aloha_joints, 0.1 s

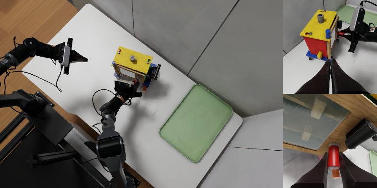R joints 51 122 -62 73 -48 -72, 408 -28 119, 89 2 -45, 27 -82 50, 18. L joints 8 75 -46 -67 53 100, 315 191 276, 51 -67 -53, -80 -60 0, 2. Camera 204 -239 1191, 16 14 -98, 64 -77 0
[0.146, 1.313, -0.796, -1.177, 0.925, 1.737, 0.02, 0.893, 2.134, -1.083, 1.274, -0.835, -1.265, 0.18]

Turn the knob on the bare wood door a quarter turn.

[0.146, 1.313, -0.796, -1.177, 0.925, 1.737, 0.02, 0.886, 2.129, -1.083, 1.272, -0.824, -1.262, 0.00]
